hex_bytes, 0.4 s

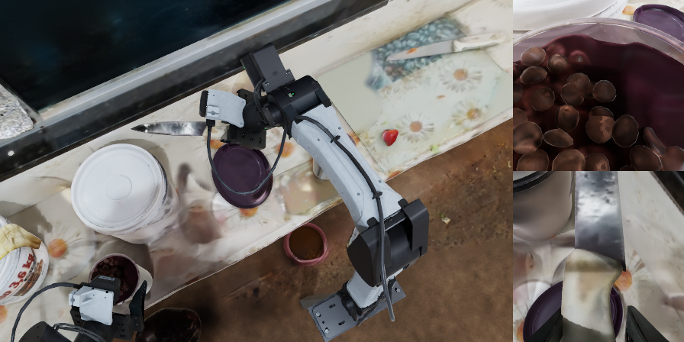R -60 742 330, -61 79 9, 5 -7 100, 37. L -255 798 37, 15 55 82, 99 -3 -17, 79. Camera 957, 0 95 31, 100 0 0

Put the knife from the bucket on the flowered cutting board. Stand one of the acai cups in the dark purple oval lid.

6319126E578D806884ADD86199289A7E97F3800405
